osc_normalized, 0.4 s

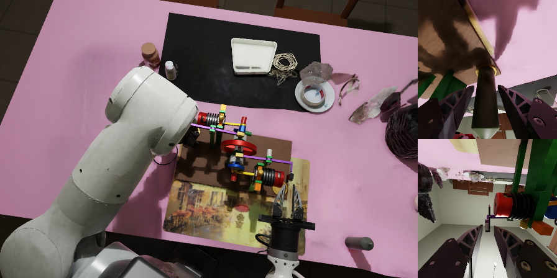R 370 -128 188, 92 37 7, -37 93 -7, 20. L 417 228 66, 56 -7 -83, 14 99 0, 46. Camera 152 -5 960, 28 17 -95, 53 -85 0

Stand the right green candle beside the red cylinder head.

[0.000, 0.000, 0.000, 0.000, 0.000, 0.000, 0.51, -0.076, 0.009, 0.108, 0.000, 0.000, 0.000, -0.16]
